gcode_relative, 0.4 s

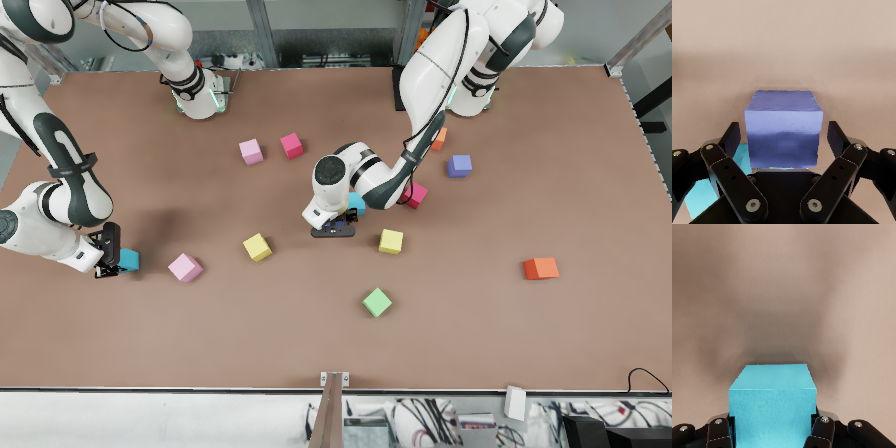R 638 -681 33, 0 0 -100, 97 24 0, 54. L 514 7 35, 0 0 -100, 2 -100 0, 88. Camera 830 28 935, -33 -2 -94, 0 100 -2

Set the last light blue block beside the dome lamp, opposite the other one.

T1 G91 G1 X-0.1 Y0.1 Z-0.3 A0.0 B0.0 C0.2 S13.4
T2 G91 G1 X-1.0 Y0.9 Z1.0 A0.0 B0.0 C0.0 S88.2
